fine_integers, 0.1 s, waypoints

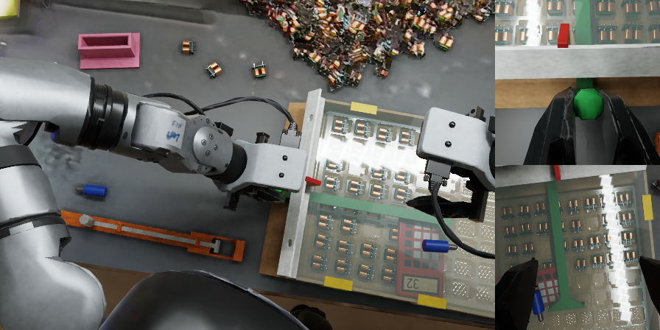R 312 -99 142, -11 48 -87, 98 21 -1, 79. L 232 40 53, 17 -60 -78, -96 -28 0, 18. Camera 100 17 724, 20 11 -97, 47 -88 0
31211,-9865,14224,-17055,-20938,-4325,7880,23195,3954,5315,21126,-15853,7396,1797

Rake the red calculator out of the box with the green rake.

31197,-9817,14236,-17150,-20857,-4427,7969,22115,3544,5362,21160,-15756,7306,0
